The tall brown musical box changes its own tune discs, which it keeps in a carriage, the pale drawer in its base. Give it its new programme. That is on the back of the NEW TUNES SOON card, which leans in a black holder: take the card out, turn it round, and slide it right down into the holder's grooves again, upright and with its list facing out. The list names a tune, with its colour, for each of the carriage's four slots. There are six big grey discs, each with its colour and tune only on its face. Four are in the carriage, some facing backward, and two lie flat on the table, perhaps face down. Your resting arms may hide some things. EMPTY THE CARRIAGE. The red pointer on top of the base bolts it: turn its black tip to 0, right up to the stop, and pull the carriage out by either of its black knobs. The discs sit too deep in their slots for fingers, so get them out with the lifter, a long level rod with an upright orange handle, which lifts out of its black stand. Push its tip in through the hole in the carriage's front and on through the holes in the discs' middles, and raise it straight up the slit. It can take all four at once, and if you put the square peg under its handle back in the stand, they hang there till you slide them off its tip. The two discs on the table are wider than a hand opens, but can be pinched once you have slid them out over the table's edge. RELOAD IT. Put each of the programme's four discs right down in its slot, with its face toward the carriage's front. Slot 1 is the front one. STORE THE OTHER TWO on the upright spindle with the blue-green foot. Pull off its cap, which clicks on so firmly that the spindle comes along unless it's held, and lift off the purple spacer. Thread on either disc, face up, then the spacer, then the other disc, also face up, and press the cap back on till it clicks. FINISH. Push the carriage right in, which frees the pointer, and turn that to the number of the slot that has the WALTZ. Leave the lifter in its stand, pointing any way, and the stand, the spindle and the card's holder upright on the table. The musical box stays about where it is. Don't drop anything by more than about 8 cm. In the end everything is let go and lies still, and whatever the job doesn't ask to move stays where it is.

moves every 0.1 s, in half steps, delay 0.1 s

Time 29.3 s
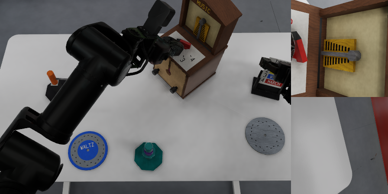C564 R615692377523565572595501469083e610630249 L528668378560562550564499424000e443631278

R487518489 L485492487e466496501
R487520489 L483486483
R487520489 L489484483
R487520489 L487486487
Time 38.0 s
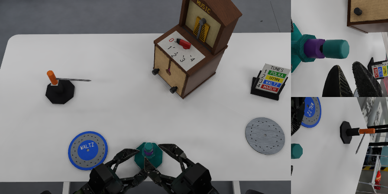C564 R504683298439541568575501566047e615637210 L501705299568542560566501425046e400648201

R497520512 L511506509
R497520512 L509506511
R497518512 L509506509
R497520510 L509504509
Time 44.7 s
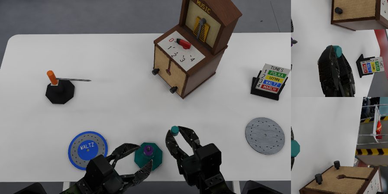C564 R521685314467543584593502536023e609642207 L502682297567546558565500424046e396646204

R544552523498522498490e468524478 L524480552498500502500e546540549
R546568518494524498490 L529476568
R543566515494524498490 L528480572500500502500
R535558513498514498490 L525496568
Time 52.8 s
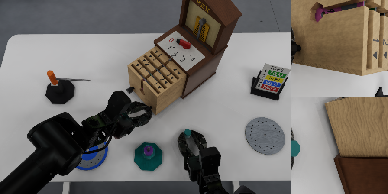C564 R534712321483545588598501519023e599650203 L503704338562558553565500424018e409651241

L494498494
hold
hold
hold
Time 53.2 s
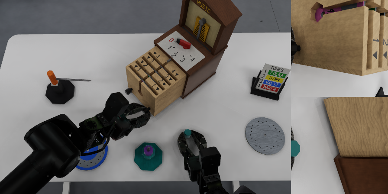C564 R534712321483545588598501519023e599650203 L502704337562558553565500424018e408651240

hold
R500500500500500500526 L500498500502500500527
R500500500500500500526 L500498500502500500527
R500500500500500500522 L500500498500500500524
R500500500500500500510 L498506498498500500511
L498504498
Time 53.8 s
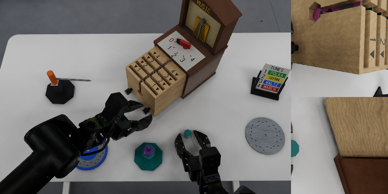C564 R534712321483545588598501519045e599650203 L502703337562557553565500424042e408651240

hold
hold
hold
R504482480 L483486485
R509464459 L464470473
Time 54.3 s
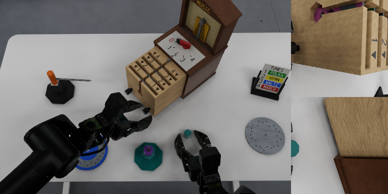C564 R535712320483545588598500519047e599650203 L501703337563558553564500424044e407650239

R496448450500496502500 L446466482
R486446449500492502500 L441468493504500500500
R466452453502486502500 L434474501
R450460456504480502500 L432480505504498500500
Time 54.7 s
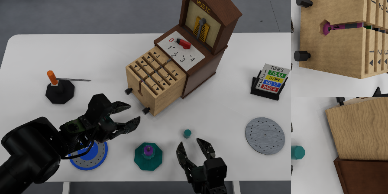C564 R534704311480545587598501522047e605644198 L491697334563557553564500423044e398646234

R440464457504476504500 L433480511
R443464458504476504500 L435482509502498498500
R449466464504478504500 L433480511
R453470468504478504500 L429486510502498500500
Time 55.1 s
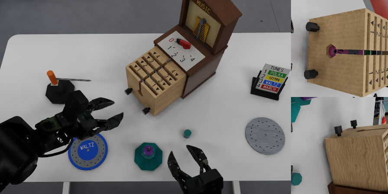C564 R524698303467543584593501536047e609640198 L478693335563555555565501424044e391640231

R460474473504476502500 L429484512504498500500e476478478
R464474477504476502500 L431484512e478480478
R471474482504478504500e517484507 L431484514504496500500
R473476484504478504500e515484507 L429484518
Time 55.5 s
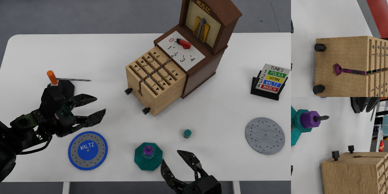C564 R517695298453541578586501551047e613637200 L464689337563553556566502425044e385635227

R481480487504478502500 L431488514502498498500
R483480491506478502500 L429486516
R486480495506484502500 L427486516502498500500
R490488495502490500500 L429486518504496500500
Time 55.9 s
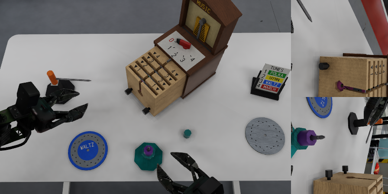C564 R513692295441538572578501563047e616634202 L451686340563551558566503425044e381630225

R489492493 L429486518
R485488491 L431488516502498500500
R481482489 L431486520
R481482491 L433488519502498498500
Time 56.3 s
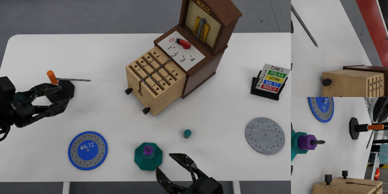C564 R512692293440539570576500565047e617633202 L437683343563550560567504426044e379626224

R485486493 L441488519504496498500
R490488497 L447488520
R492488499 L459492513504498500500
R494488498 L463490515
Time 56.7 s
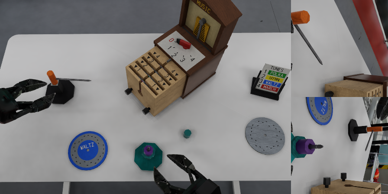C564 R510692293440539570576500565047e616634202 L426681346563548561568505427044e378625224

R494488498 L469492513
R496492500 L473492514e506512506
R498496500 L479494514e508512505
L483494513
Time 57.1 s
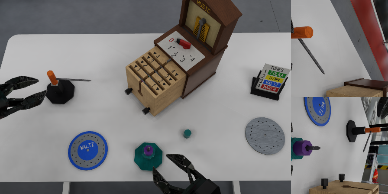C564 R510690293439538570576500566047e616634202 L421680348562548562568505427044e379625225

L483496513
L487498513
L495500508
L495498508
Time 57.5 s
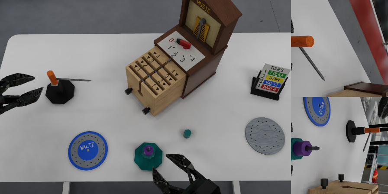C564 R510690293439538570575500566047e616634202 L418680351562548562569505428044e380626227

L493500509
L493498509
L495498508
L493500511
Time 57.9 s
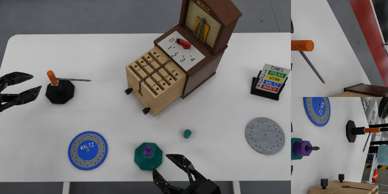C564 R510690293439538570575500566047e616634202 L416680352562548562569505428044e380627228

L495500508
L498498504
hold
hold
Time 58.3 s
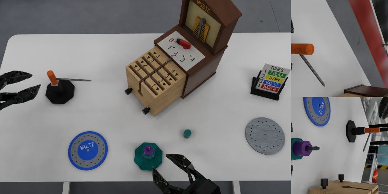C564 R510690293439538570575500566047e616634202 L415680353562547562569505428044e381628229

hold
R491504509 L511506511502500498500
R481510520 L520514519
R478512522 L524520518
R486520521 L518514519
R489520519 L513512517
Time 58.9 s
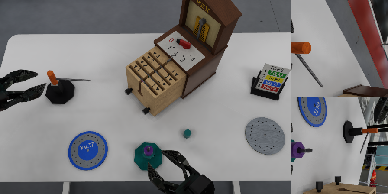C564 R506690296439537570575501566047e613638203 L419682356563546563569505427044e383630231

R491520517 L513510515
R493520515 L513508513
R495520512 L511506511
R497518510 L507508511
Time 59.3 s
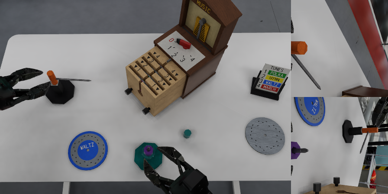C564 R503692299439537570575501566047e610641204 L421684358563546563569505427044e385632234

R497518510 L507508511
R497520510 L509506509
R497520510 L509506509
R495520510 L509508509
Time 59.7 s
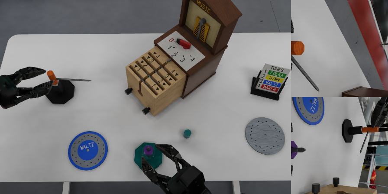C564 R502693301439537570575501566047e608643205 L423686360563546563569505427044e387634236

R495518510 L509508511
R498516506 L505504508
R502514502
R504514500
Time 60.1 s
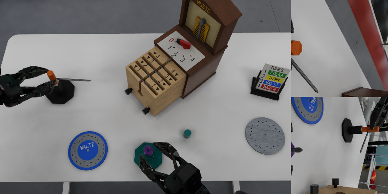C564 R500693302439537570575501566047e606645206 L424687361563546563569505427044e388635237

R504514500
R504510500
R502506500
hold
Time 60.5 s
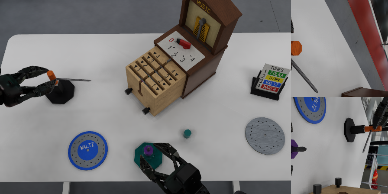C564 R501695302439538570575500566047e606645206 L424687362563546563569505428044e388635237

hold
hold
R500500500502500502460 L500500500500500498460
R500500500502500502460 L500500500500500498460
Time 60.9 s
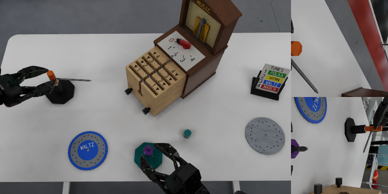C564 R501695302439537570575500566043e606645206 L424687362563546563569505428040e388635237

R502502498500500500461 L502500500500500500465
R500500498498500500475 L502498500500500500482
R500500498500500500474 L502498500500500500482
R500500498500500500474 L500498500500500500482
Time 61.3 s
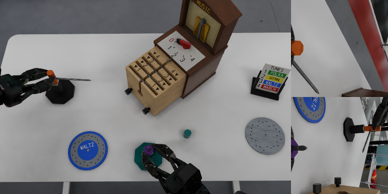C564 R501695302439537570576500566026e606645206 L424687362562546563569505428019e388634237

R500474498 L502474500
R500448500 L504452500
R498422502 L511442493502498500490
R496410506 L519450484502494500490
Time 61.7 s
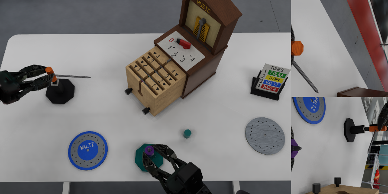C564 R501691301440539569576501565026e608643206 L425681362562546563569505428019e386632236

R516428503504510502490 L536468467500488498490
R536446501504522502490 L547478458500482498490
R548480492502530502490 L556494449500482498490
R549498490502534502490 L556498447500482500490
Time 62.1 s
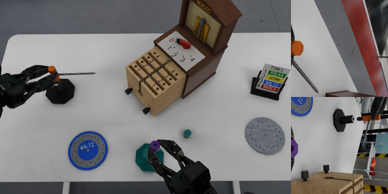C564 R507681302448538576582500557026e610641204 L432674356555545570577505437019e382630227

R547516488500536502490 L554508448498482498490
R543522489500536504490e463514441 L556508449500482498490
R543536489498536504490e455518441 L554514450500482498490e522534454
R547544490496538502490 L556516449500482498490e529540456
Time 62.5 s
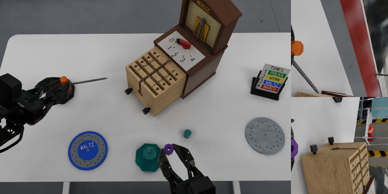C564 R517684300468537587594500534026e606642194 L442674347545544578586504448019e383633218

R546544492498540500490 L552518452500480496490
R542546493498538500490 L554518452500480496490
R533546491498538502490 L552524454498482498490
R532544493500538502490 L553526456500482498490
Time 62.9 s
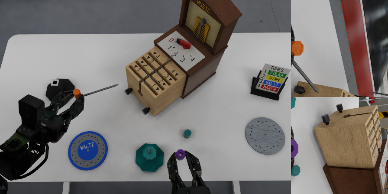C564 R527692299493538592600500507026e596646185 L452677339533543584592503462019e389640210

R522544494500524502490 L543524462500480498490
R520542496498510500490 L541526465498482496490
R520536498 L530522474500482496490
R518530501 L526522478500480496490
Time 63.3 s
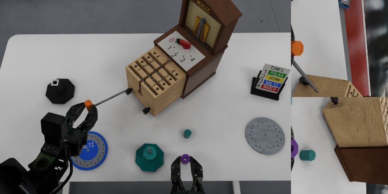C564 R531700297506538592600501493026e588649182 L459682332521542588597502476019e398647205

R514526501 L522522480500480498490
R512524501 L521518482500480498490
R508520503 L517518485498486498490
R504518504 L515516487498494498490
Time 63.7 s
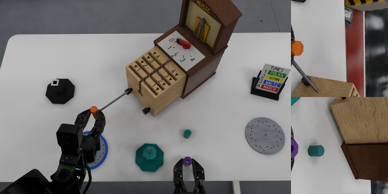C564 R533706297506539592600500493026e588649182 L463685329509541591599500490019e406653201

R502514506 L507514489
R502512506 L507514489
R502512504 L507514489
R500512504 L509514489
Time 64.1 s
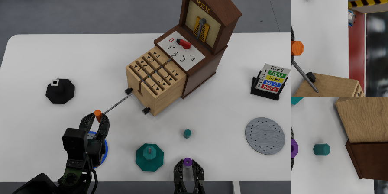C564 R533709297507539592600500493026e587650183 L465687327508542591600500491019e409654200

R500508504 L505512492
R500506504 L506512494
R500510504 L506510494
R500508504 L504510494
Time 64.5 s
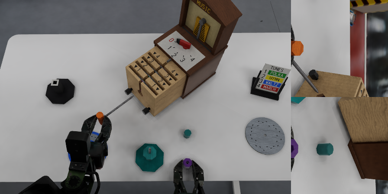C564 R533711297507539592600500493026e586650183 L467688326508542591600500491019e410654199

R500502504 L500506496
L498504498
L498504498
L498504498
L498504498
hold
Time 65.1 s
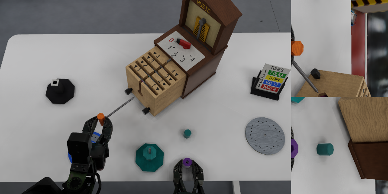C564 R533712297507538592600501493026e585651183 L467689326508542590600500491019e410654199

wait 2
L508500503
L517500509
L521498516
L520496521500498500490
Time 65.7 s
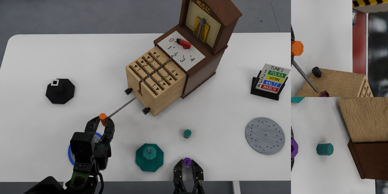C564 R533712298507538592600501493026e585651183 L469690326508542590600500492020e412655200

L520496521
L522496520
L520498521
L522496520
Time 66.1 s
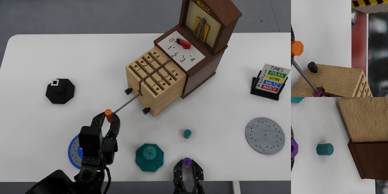C564 R533712298507538592600501493026e585651183 L473690330507543590600500493020e416658204

L524496522
L526496524
L528496526
L528496526
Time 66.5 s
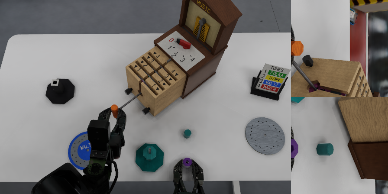C564 R533712298507538592600501493026e585651183 L477690334507543590600500493020e420660208

L528496526
L528496526
L528496526
L526496524
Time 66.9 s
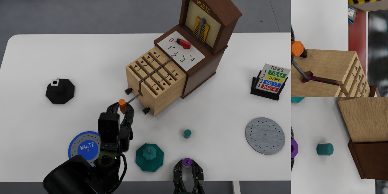C564 R533712298507538592600501493026e585651183 L483690338507543590600500493020e425662213

L522496522
L520496519e501500532
L515496517e494498531
L515496517
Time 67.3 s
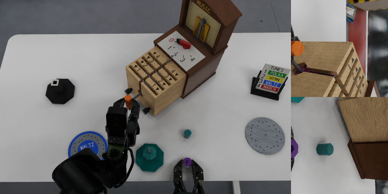C564 R533712298507538592600501493026e585651183 L487690342507543590600500493020e428663218

L515498513
L513498513
L511496513
L513496513e494496527
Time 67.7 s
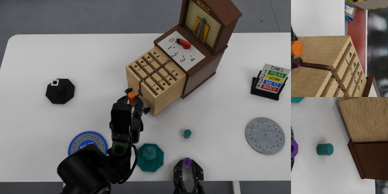C564 R533712298507538592600501493026e585651183 L490690344507543590600500493020e429663222

L509496507e486494523
L507496509
L511498509
L509496507
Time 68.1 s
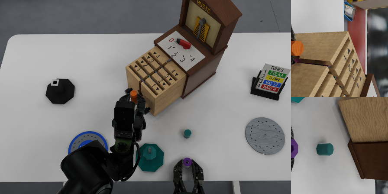C564 R533712298507538592600501493026e585651183 L491690346507543590600500493020e428662225

L502496504
L500498504e491496509
L500498504e491496509
L500496504
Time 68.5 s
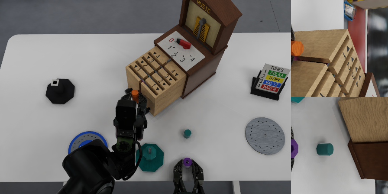C564 R533712298507538592600501493026e585651183 L492690346507543590600500493020e429662226

L500496502
hold
hold
hold
hold
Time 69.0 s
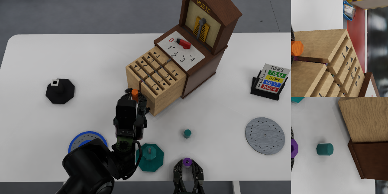C564 R533712298507538592600501493026e585651183 L492689346507542590600500493020e428662227

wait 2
R500500500500500500518
R500500500500500500518
R500500500500500500516
R498490504502500502508
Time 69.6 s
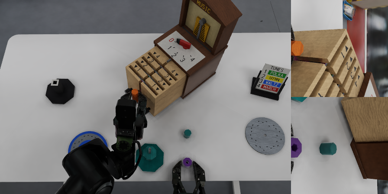C564 R534713297507539592600500493038e585651183 L492689347507542590600500492020e428662227

R498492502
R498492502
R498494502
R498494502
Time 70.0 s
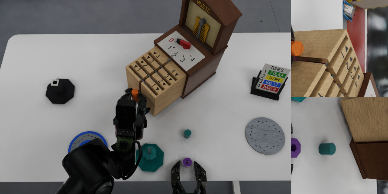C564 R534712297507539592600500493043e586650183 L492689346507542590600500492020e428662227

R498478480 L500486500
R497460460 L500472500
R485444465500494500500 L500452502
R474434480500486500500 L502440504
R467432511502478502500 L502430506e496494528
